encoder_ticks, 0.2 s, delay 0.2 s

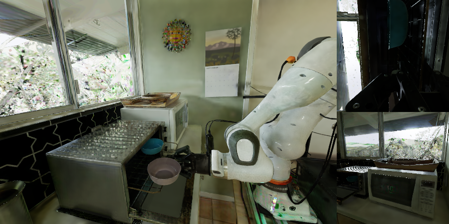R joints -2 -31 51 -166 -125 132 78, 425 213 157, 100 3 -8, -8 -1 -100, 32. Camera 240 662 476, 37 -90 -22, -93 -37 -4
2023,1699,2627,154,621,3555,2938,32

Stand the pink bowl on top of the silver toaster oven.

2096,1638,2638,162,934,3592,2700,32
